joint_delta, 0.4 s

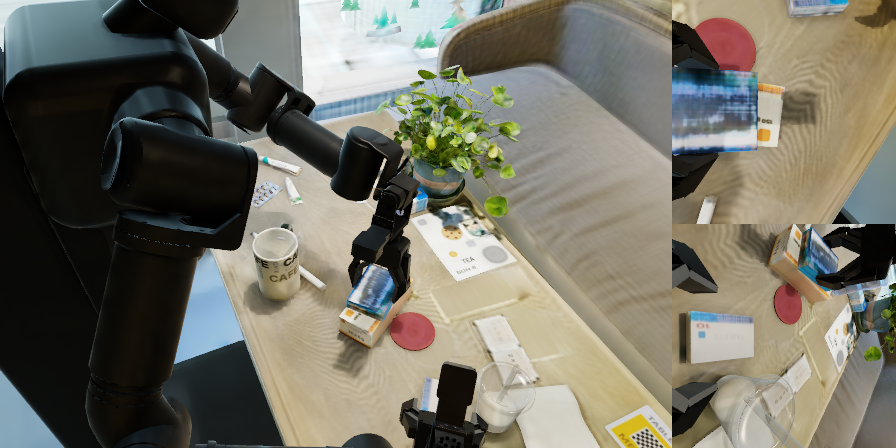R joints 27 -27 -27 -98 1 4 69, 297 -388 82, 48 59 -65, 78 -63 0, 86. L joints -45 8 -76 -81 -27 14 -81, 315 -116 70, -25 -21 -94, -63 78 -1, 77. Camera -25 -693 899, 29 66 -70, 91 -40 0

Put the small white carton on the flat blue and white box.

R500500500500500500500499 L484502477502524509514522
